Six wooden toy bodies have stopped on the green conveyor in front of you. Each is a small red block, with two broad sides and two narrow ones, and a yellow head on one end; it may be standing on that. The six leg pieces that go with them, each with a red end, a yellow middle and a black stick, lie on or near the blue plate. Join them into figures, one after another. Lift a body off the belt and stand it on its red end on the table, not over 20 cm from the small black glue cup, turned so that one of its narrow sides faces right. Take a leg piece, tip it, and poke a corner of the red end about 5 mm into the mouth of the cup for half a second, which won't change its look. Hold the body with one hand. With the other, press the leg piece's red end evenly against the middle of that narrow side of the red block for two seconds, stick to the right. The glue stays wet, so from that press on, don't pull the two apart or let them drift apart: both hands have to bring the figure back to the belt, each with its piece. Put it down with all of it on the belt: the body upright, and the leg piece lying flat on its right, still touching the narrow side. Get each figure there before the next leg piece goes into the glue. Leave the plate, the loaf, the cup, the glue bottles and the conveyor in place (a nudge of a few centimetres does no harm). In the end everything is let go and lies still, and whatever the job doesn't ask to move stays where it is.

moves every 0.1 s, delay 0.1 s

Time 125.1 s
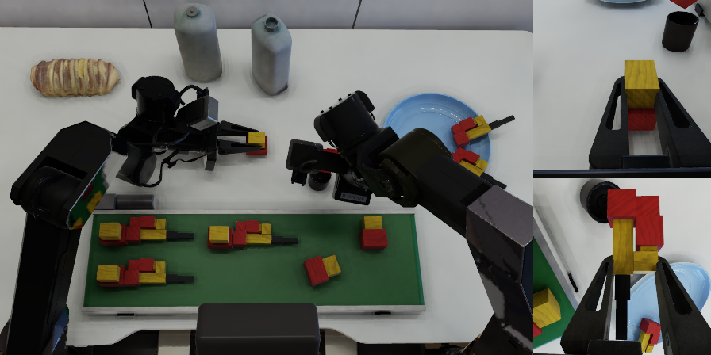C569 R534695329493591541517460590031 L500709346598518500500499400022

R500506500 L500502500499500500520
R500508499 L500501500499500500516
R500507499
R500507500
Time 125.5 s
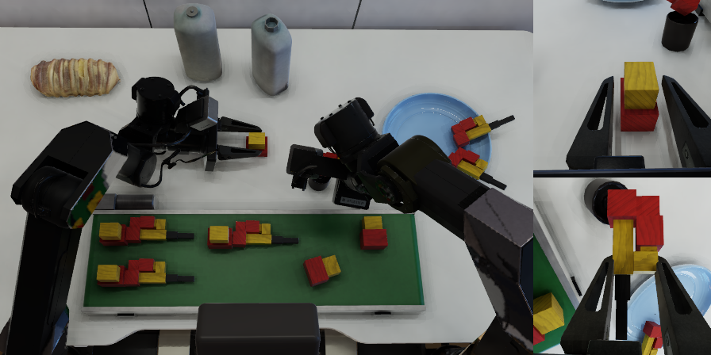C569 R534697328493591542517460590031 L500709346598517500500498400040

R500507501
R500504500
hold
hold
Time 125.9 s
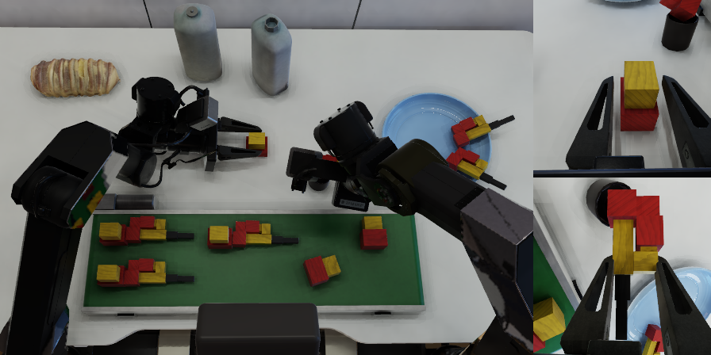C569 R534699328493590542517460590031 L500709346598517500500498400040

hold
L497500500
L494499500
R500495500 L488498500500500501506
R500490500 L484496500501499501506
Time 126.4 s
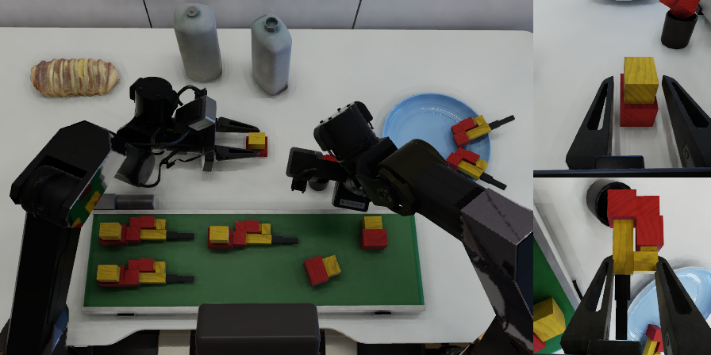C569 R534699328493591542517460590031 L499710346598518499500497400042

R499482502499499502490 L480493501501499501508
R497477505499498505490 L477491501501500501506
R495486510497497510490 L483492501501500503500
R495498514495496513490 L490493502501499505500
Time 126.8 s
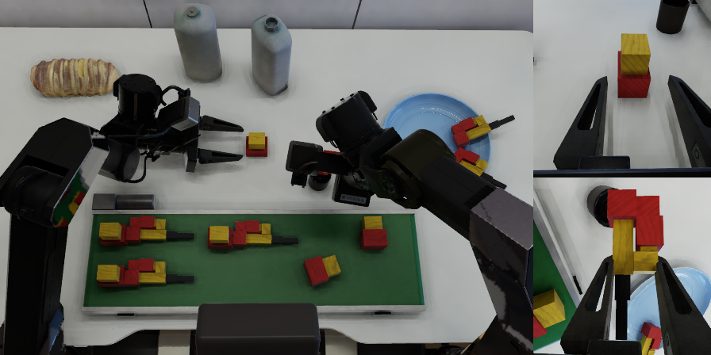C569 R532692329484591539516464592031 L490710346598521499500496400051

R496507516494495514490 L498493501501499507500
R495512518494495515490 L501493501502500508500
R495514518493496515490 L502493501502500509500
R496516518493495515490 L503493500502500510500
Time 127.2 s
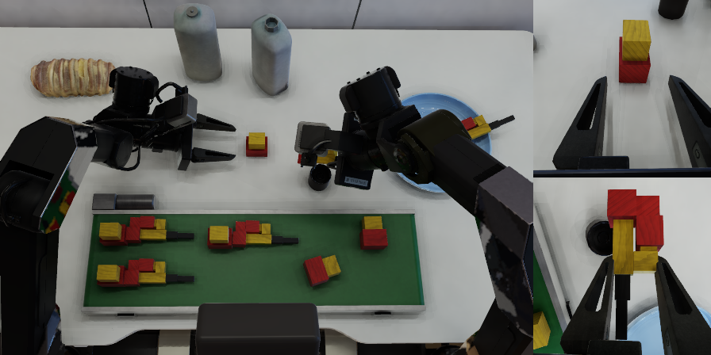C569 R528695334465589530515474595031 L489710346595531500501496400051

R495518518493495515490 L503493499502501511500
R495519518493495515490 L503493499502501512500
R495520518493495515490 L504493500502501513500
R496519518494495514490 L504494499502501512500
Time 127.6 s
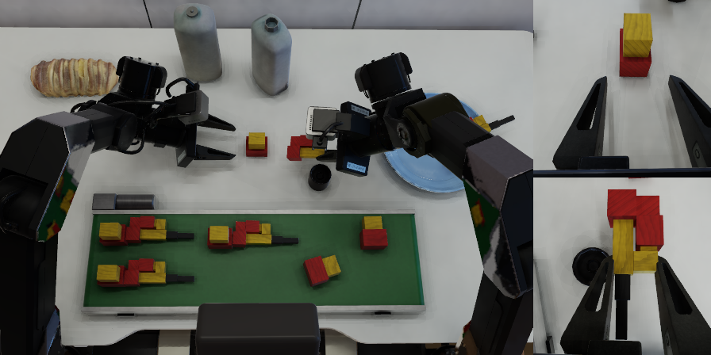C569 R524703340441580514509489599031 L489710346587549500502497400051

R499513513496497509490 L504494499502501507500
R499511511497498507490 L503496499502501506500
R497508510497498508490 L502497500502501507500
R498509510497498507490 L503497499501501506500
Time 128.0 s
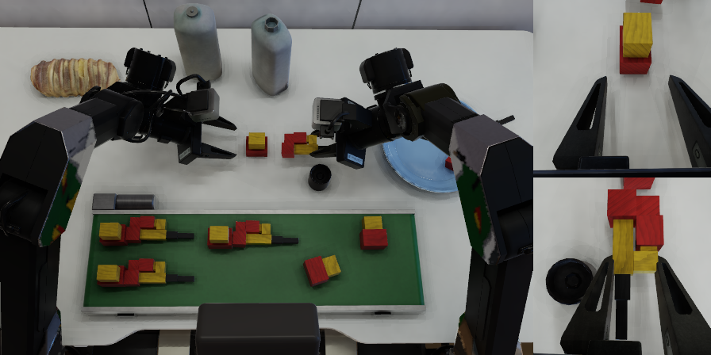C569 R522707344431572507505495600031 L489709346582558500501498400051

R500510508498498506490 L503498499501500505500
R500507507498499505490 L502499499501500504500
R501505507499499504490 L502498499501501503500
R500505506499499504490 L502498499
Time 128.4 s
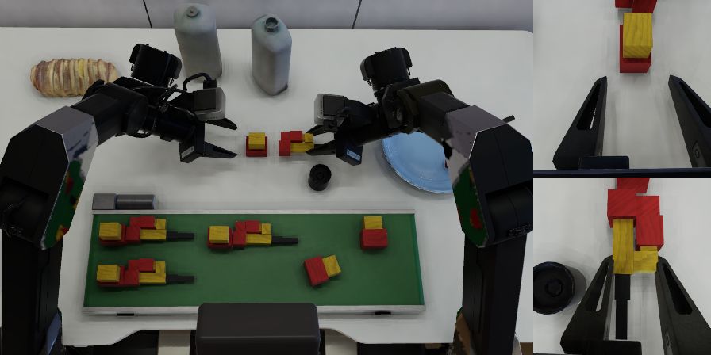C569 R521711346426568502502499600031 L489708346578562500502498400051

R500505506499499504490 L502499499501501503500
R500506506499499504490 L501499499501500503500
R501504505 L502498499
R502501503 L502499499
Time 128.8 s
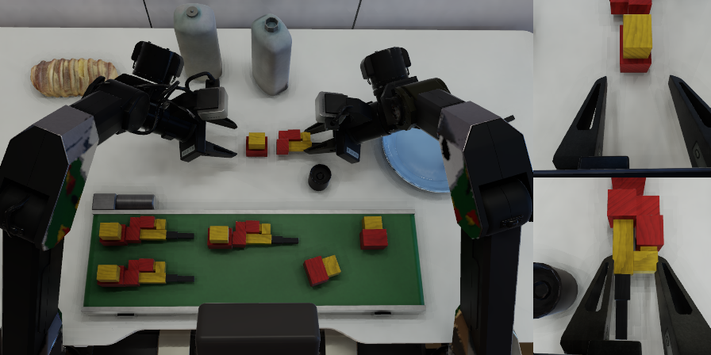C569 R521713347424565500500501600031 L489708346577564501501499400051

R501498502 L502499499
R501497502
R502497502
R502497502
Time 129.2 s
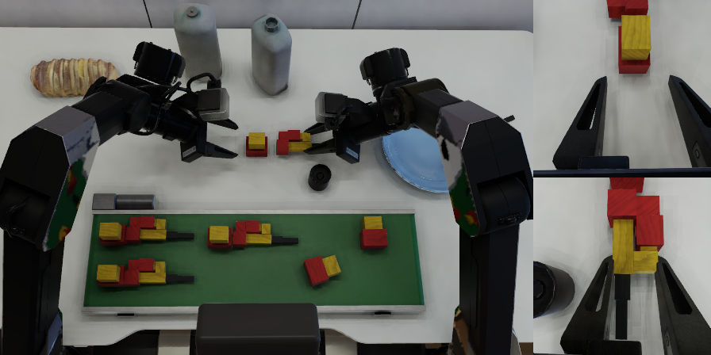C569 R521714347423564500500501600031 L490708346577564500501499400051

R501498502
hold
hold
hold
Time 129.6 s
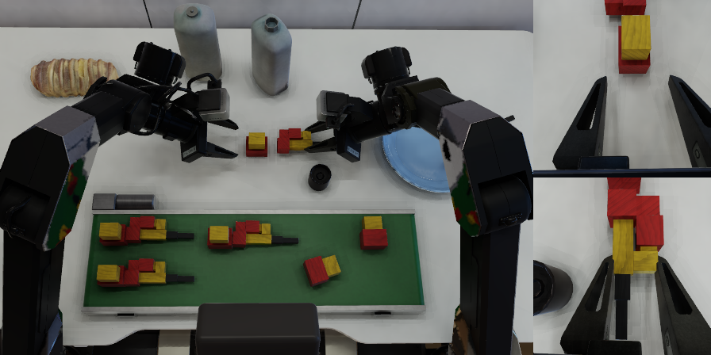C569 R521713347423564500501500600031 L490708346577564501501499400051

R498502500 L505503500
R495505500 L510506501500501501500
R493507499 L515509500
R493508498 L517513500
R494507496 L516515500
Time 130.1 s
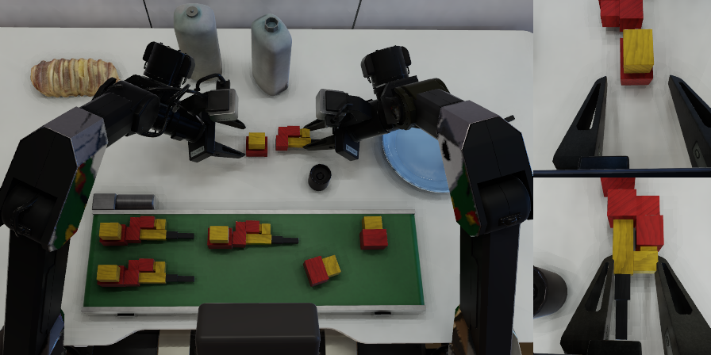C569 R520713348423563502501499600031 L495709346576565501501501400051

R497505497 L513514499
R499503498 L507510500
R499503498 L506508500
R499503499 L506508500
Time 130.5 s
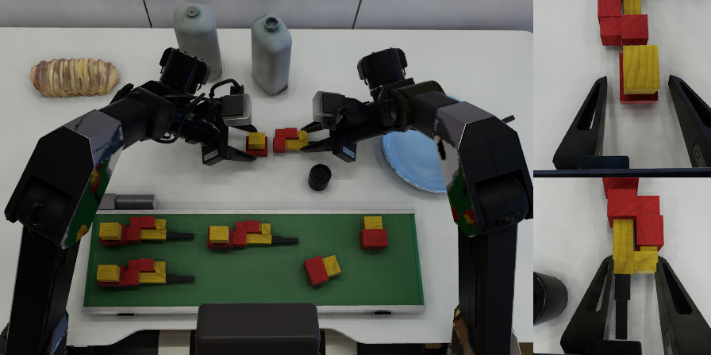C569 R519714348423563501501499600031 L498713346576565501500500400051

R499503499 L505506499
R499502499 L504505499
R499501499 L503505500
L502504500
